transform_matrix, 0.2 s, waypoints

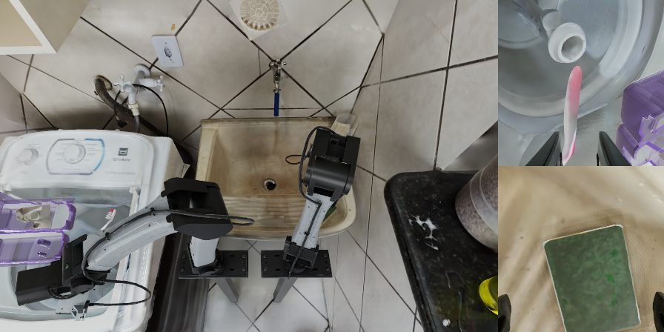R 243 -249 -372, -14 -22 -96, -79 -55 25, 96. L -30 436 -185, 32 53 -79, -4 84 54, 25. Camera -186 -6 511, 54 2 -84, 0 -100 -3
right matrix: 0.590 -0.795 -0.141 0.243 -0.801 -0.555 -0.224 -0.249 0.100 0.245 -0.964 -0.372; gripper: 0.096
left matrix: -0.947 -0.043 0.319 -0.030 0.139 0.838 0.528 0.436 -0.290 0.544 -0.787 -0.185; gripper: 0.025

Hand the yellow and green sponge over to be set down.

right matrix: 0.589 -0.796 -0.141 0.243 -0.802 -0.554 -0.224 -0.249 0.100 0.245 -0.964 -0.372; gripper: 0.097
left matrix: -0.948 -0.023 0.319 -0.031 0.163 0.824 0.542 0.437 -0.275 0.566 -0.777 -0.173
